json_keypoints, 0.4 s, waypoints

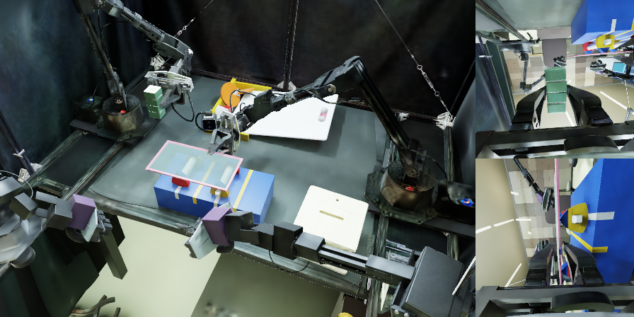R -157 55 138, -98 20 -1, 1 -2 -100, 17. L -71 272 203, -97 -5 -23, 4 -100 3, 37. Camera -799 -279 800, 68 27 -68, 37 -93 0
{"right": {"points": [-39.6, 31.5, 139.6, -157.4, 55.7, 156.5, -157.0, 55.1, 119.6]}, "left": {"points": [45.4, 277.9, 230.2, -70.1, 243.6, 203.9, -72.6, 300.2, 202.3]}}

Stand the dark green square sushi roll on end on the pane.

{"right": {"points": [-6.9, 24.2, 140.8, -124.5, 49.1, 157.8, -124.1, 48.5, 120.9]}, "left": {"points": [45.3, 277.8, 230.3, -70.9, 261.9, 203.4, -71.8, 281.9, 202.8]}}
